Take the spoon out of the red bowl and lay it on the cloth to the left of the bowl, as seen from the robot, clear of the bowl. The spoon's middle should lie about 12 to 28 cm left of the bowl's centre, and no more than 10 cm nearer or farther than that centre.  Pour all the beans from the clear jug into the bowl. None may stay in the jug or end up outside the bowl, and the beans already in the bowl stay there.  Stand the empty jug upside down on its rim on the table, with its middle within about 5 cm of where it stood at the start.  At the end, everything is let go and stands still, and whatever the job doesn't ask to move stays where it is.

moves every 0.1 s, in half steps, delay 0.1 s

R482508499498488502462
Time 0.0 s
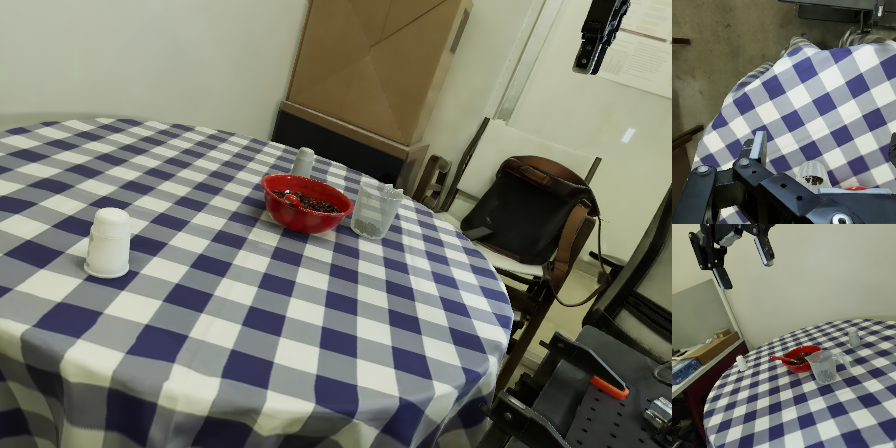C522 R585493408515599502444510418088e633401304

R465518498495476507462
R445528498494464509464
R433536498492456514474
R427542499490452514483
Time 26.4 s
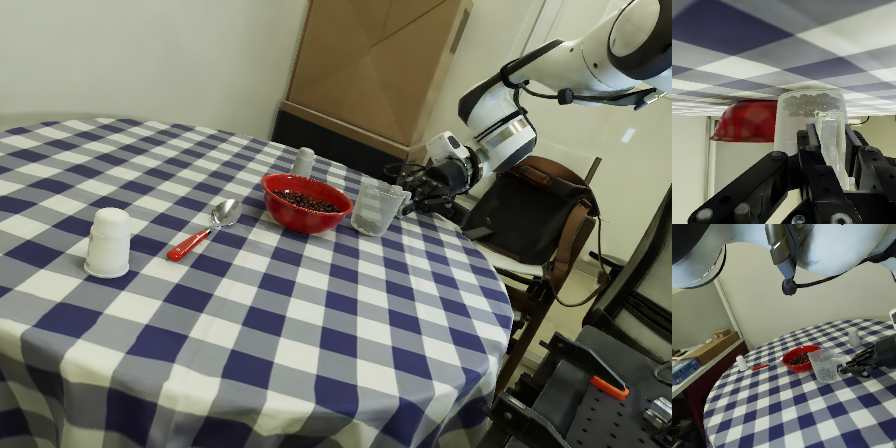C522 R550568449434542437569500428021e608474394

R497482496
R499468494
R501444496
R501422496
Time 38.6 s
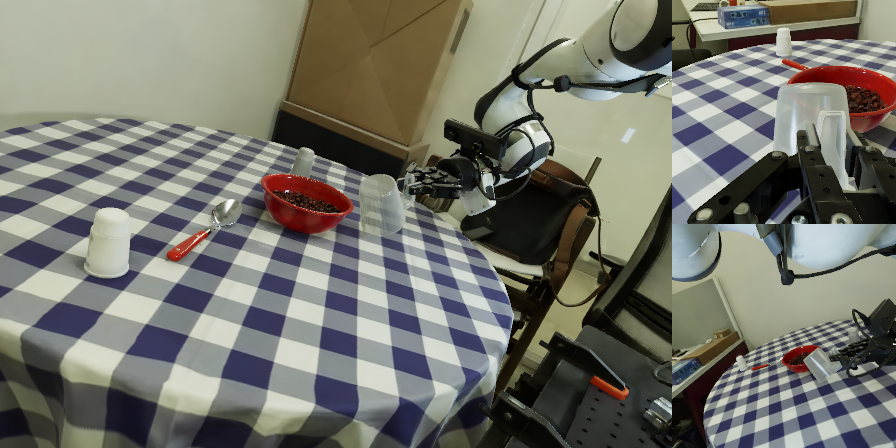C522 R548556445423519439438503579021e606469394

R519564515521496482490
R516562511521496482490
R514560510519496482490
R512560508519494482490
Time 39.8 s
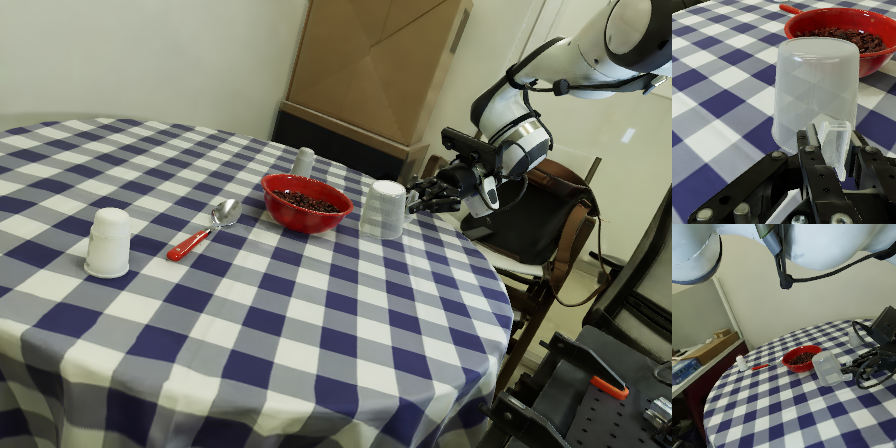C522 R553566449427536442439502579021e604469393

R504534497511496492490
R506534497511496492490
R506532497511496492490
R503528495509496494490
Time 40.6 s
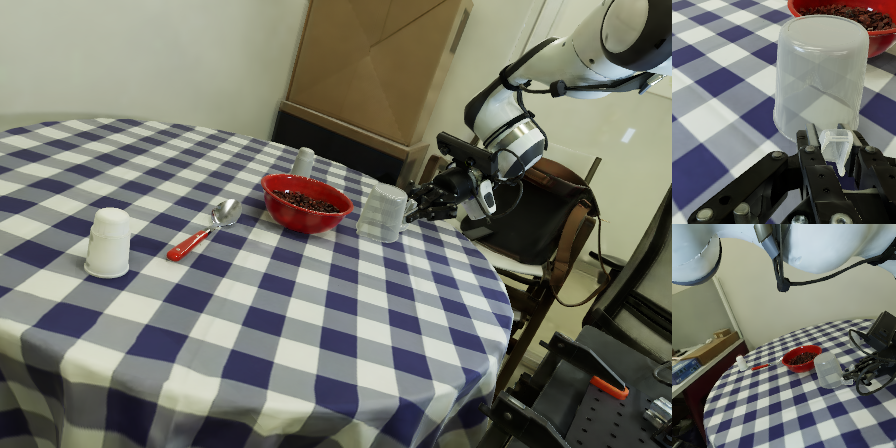C522 R553571449430542443437500578021e603469393

R502494500
R502492500
R502492500
R502492500
R502492500
R500492500
R500492500
R500492500
R500492500
R500492500
R500492500
R500494498
R500494498
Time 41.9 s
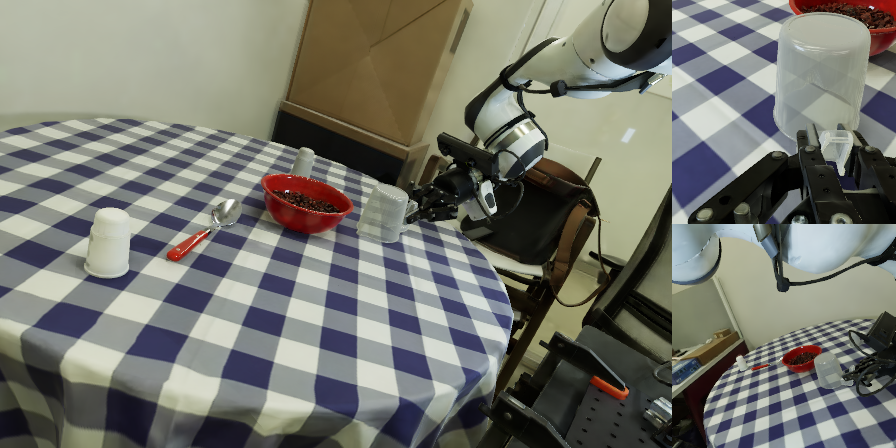C522 R554572449430543443437500578021e603469393

R500496498
R500496498
hold
hold
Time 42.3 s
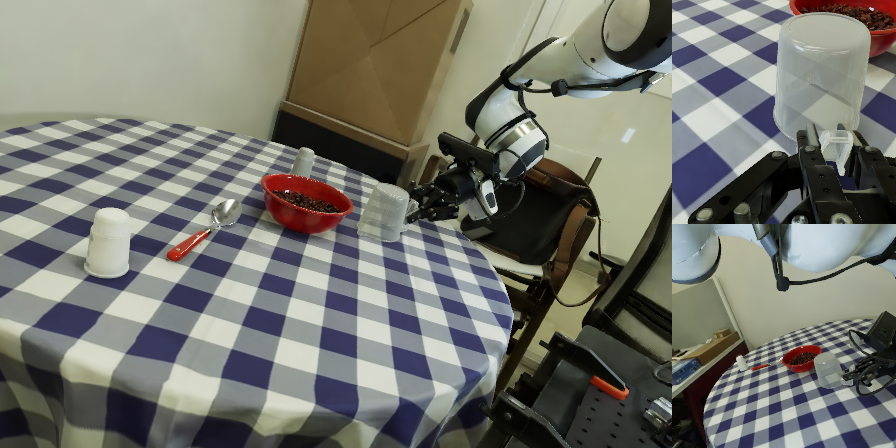C522 R554571449429542443437500578021e603469393

hold
hold
hold
R496500501500500500530
R498500500500500500530
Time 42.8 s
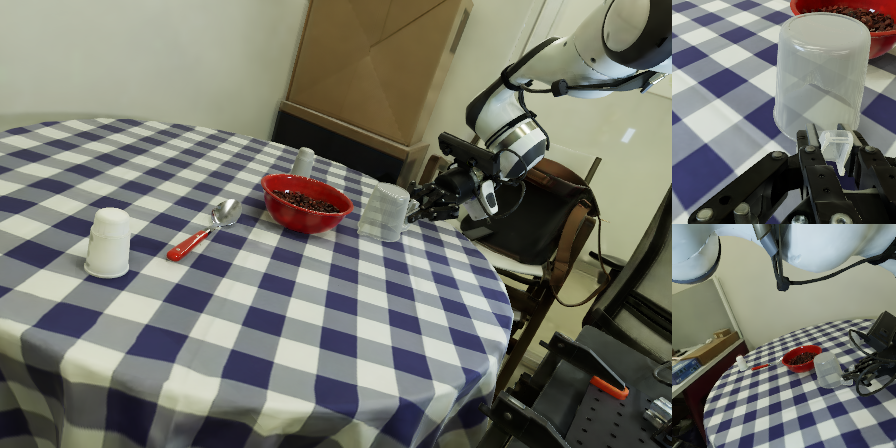C522 R554571449429542443437500578021e603469393

R498500500500500500530
R500500502500500500522
R500502502500500498513
hold
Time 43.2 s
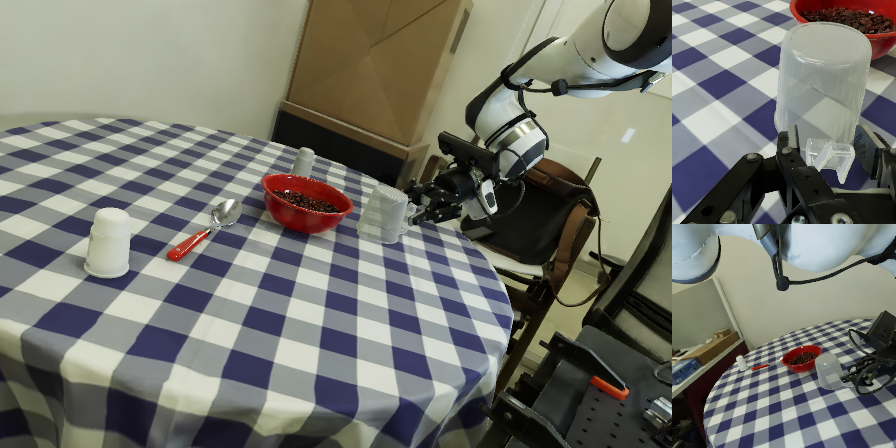C522 R553571449429542443437500578048e603469393

hold
hold
hold
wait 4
R508480509505500493538
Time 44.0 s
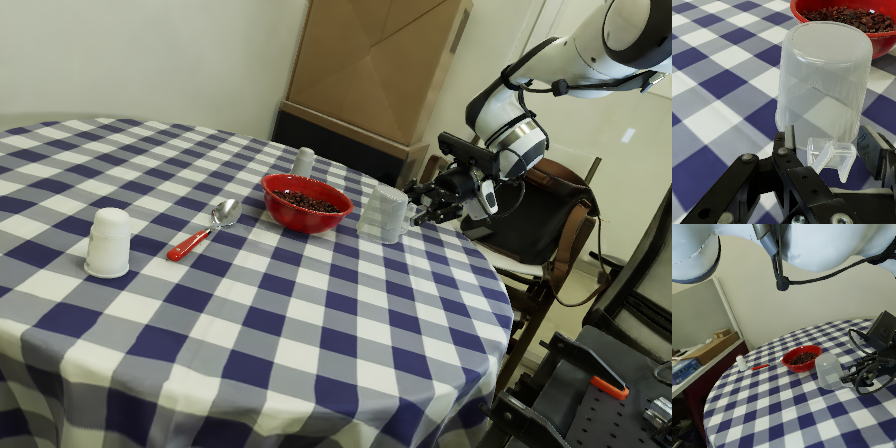C522 R554571449429542443437501578051e603468393

R517460515510500488538
R524422522518500478535
R529394523525500471526
R525372516530502464518
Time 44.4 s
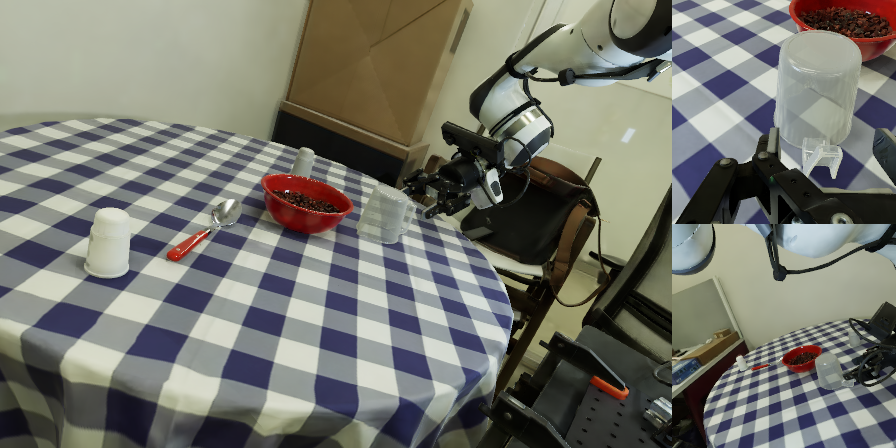C522 R556565452432548444436500577075e602463391

R519360507532502462509
R513364496530502462500
R512374488528502464500
R509420484520504476500
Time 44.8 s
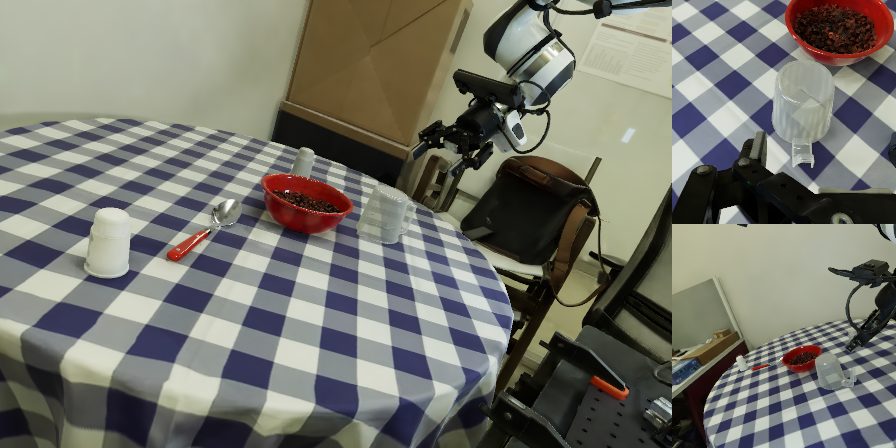C522 R559544456443567452436501577088e598443383

R509462482512504488500
R509498484505504495500
R512516490
R509520494
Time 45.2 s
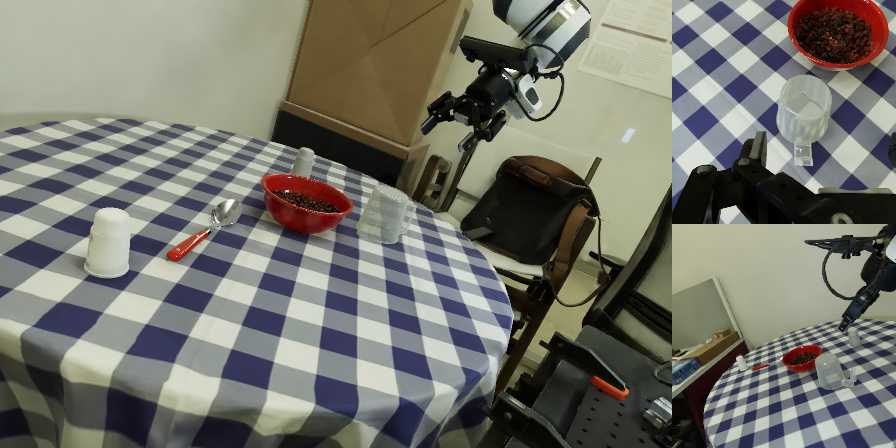C522 R559534455448573456436501577088e597432376

R504514499
R500506502
hold
R496496501
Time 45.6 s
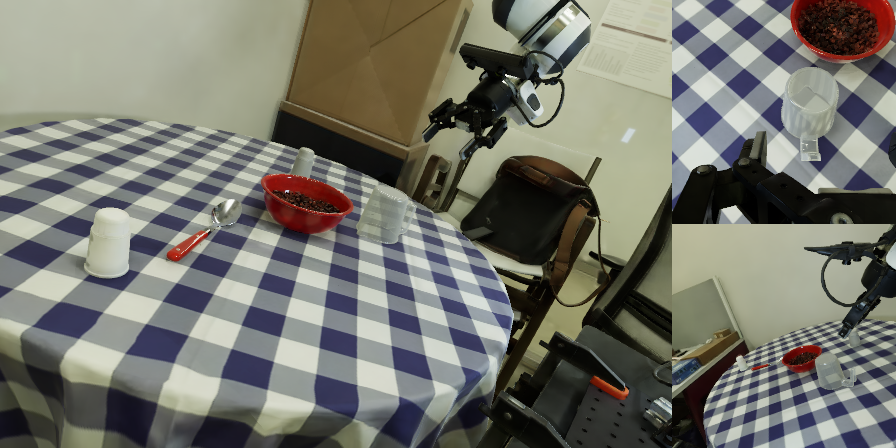C522 R560537454449574457437502578088e596432376

R496496501
R498496500
hold
hold
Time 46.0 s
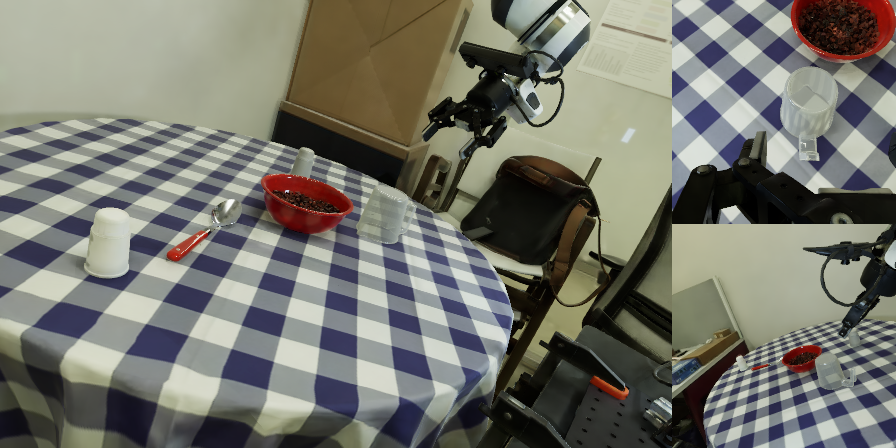C522 R560537454449575457437501577088e596432375

hold
hold
hold
hold
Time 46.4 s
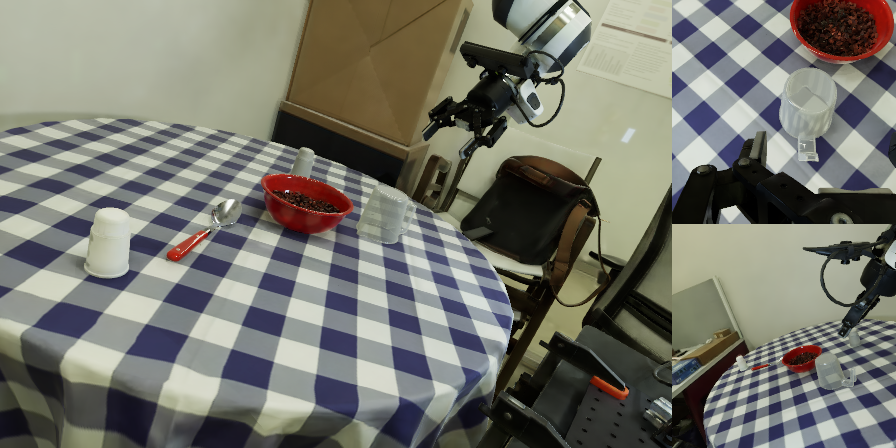C522 R560537454448574457437501578088e596432375

hold
hold
hold
hold
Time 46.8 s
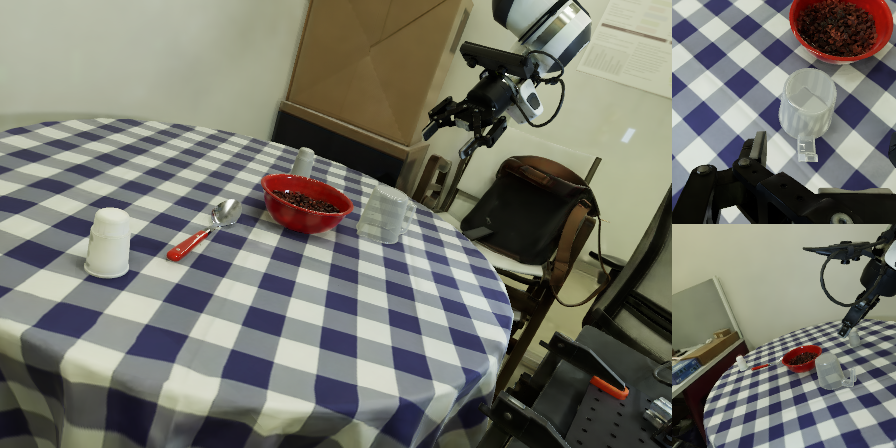C522 R560537454448574457437501578088e596432375

hold
hold
hold
hold
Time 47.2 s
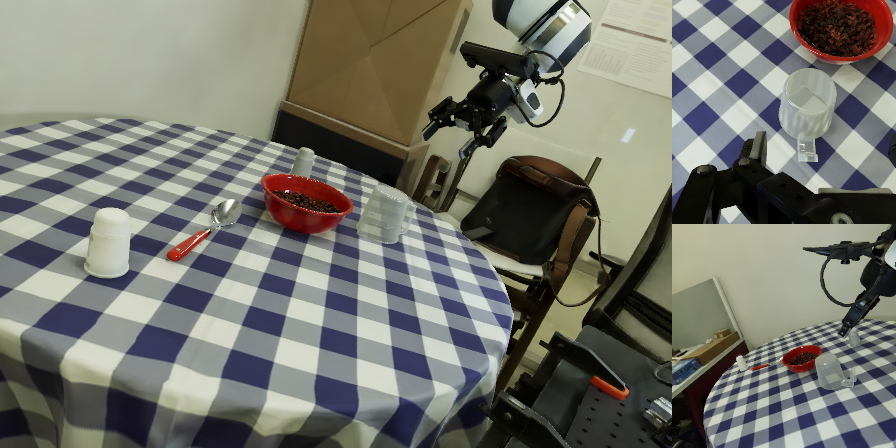C522 R560537454448574457437501578088e596432375

hold
hold
hold
hold
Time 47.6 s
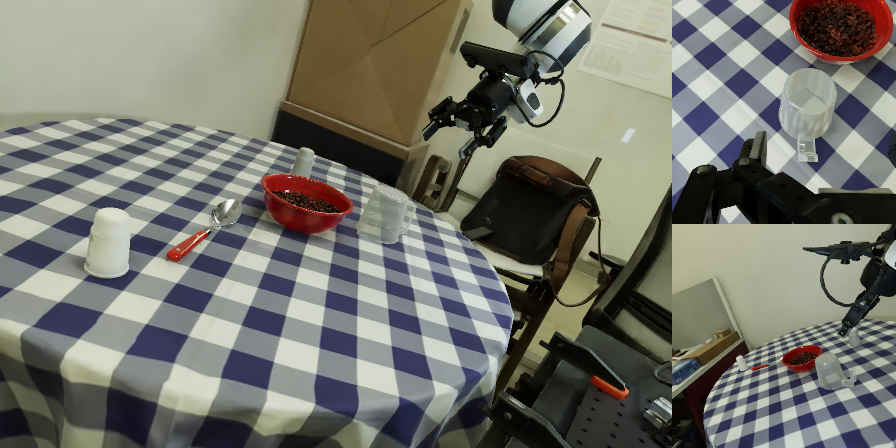C522 R560537454448574457437501578088e596432375

done
